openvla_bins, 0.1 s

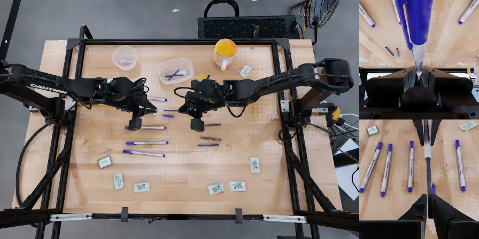R 8 -35 912, -76 19 62, 2 -95 31, 5. L -96 -36 914, 77 21 61, 2 -95 31, 8. Camera 972, -1 -31 -95

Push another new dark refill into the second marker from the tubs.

122 128 128 128 128 128 0 128 128 128 128 128 128 0
